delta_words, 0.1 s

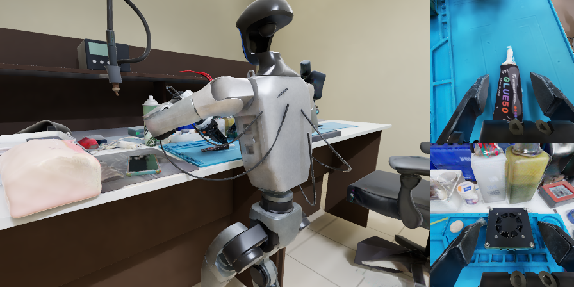R 99 152 1014, -50 51 70, 81 0 59, 82. L 22 159 783, 61 74 28, 40 1 -92, 57. Camera 191, 0 21 98, 100 0 0

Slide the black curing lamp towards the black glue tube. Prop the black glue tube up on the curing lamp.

R left 2 down 7 tipaway 0 close 5 L down 8 tipaway 0 close 3
